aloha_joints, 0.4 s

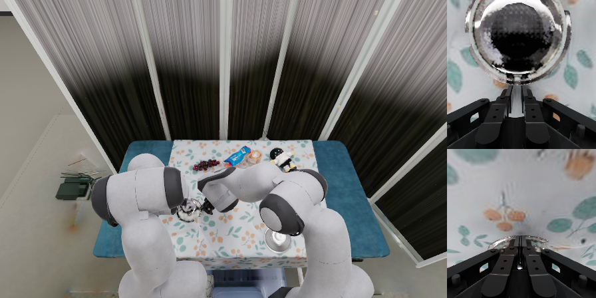R joints 30 34 17 -122 80 163 7, 395 201 25, -4 56 -82, -100 -8 -1, 1. L joints 11 14 4 -156 8 171 47, 381 351 20, 0 4 -100, -100 -8 0, 12. Camera -102 68 1150, 62 4 -78, 7 -100 1
[0.197, 0.247, 0.067, -2.722, 0.140, 2.977, 0.827, 0.14, 0.520, 0.585, 0.304, -2.127, 1.397, 2.846, 0.117, 0.02]

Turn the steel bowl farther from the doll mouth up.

[0.227, 0.233, 0.034, -2.723, 0.109, 2.955, 0.851, 0.15, 0.540, 0.591, 0.300, -2.104, 1.350, 2.831, 0.186, 0.00]
